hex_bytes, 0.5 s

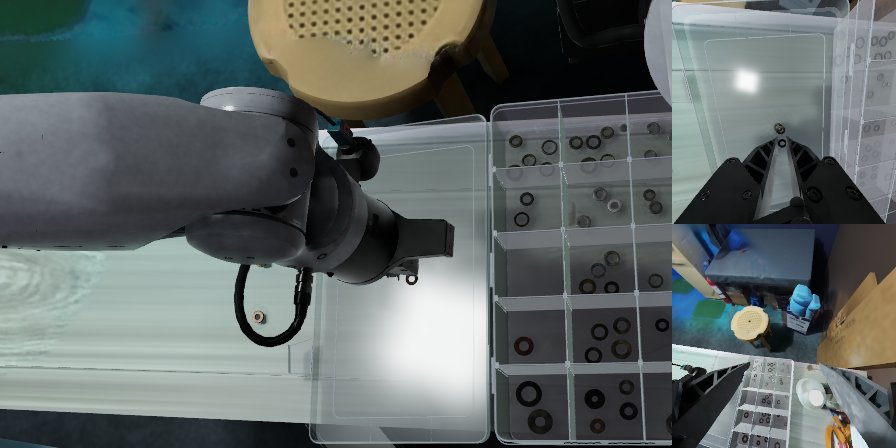R 31 569 300, -6 83 55, 100 4 6, 82. L -194 833 217, 15 99 -1, 98 -15 -9, 9. Camera 866, -28 91 29, 96 29 0

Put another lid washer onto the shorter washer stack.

8008008008008008000227073F67119187E6802F4B
